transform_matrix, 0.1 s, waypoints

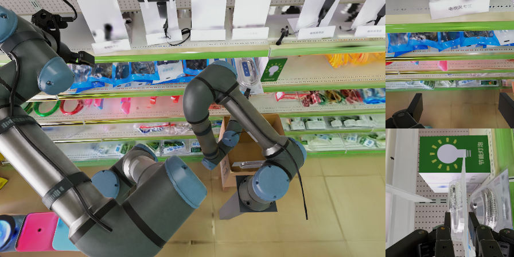R 509 -323 86, 91 -41 0, 0 0 -100, 23. L 375 362 444, 51 2 -86, 0 -100 -2, 88. Camera -154 -33 953, 46 1 -89, -2 -100 -2
right matrix: -0.414 0.004 0.910 0.509 -0.910 -0.003 -0.414 -0.323 0.001 -1.000 0.005 0.086; gripper: 0.023
left matrix: 0.861 0.002 0.509 0.375 -0.011 -1.000 0.022 0.362 0.508 -0.025 -0.861 0.444; gripper: 0.088

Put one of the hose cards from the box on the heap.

right matrix: -0.412 0.008 0.911 0.514 -0.911 -0.002 -0.412 -0.324 -0.001 -1.000 0.008 0.078; gripper: 0.000
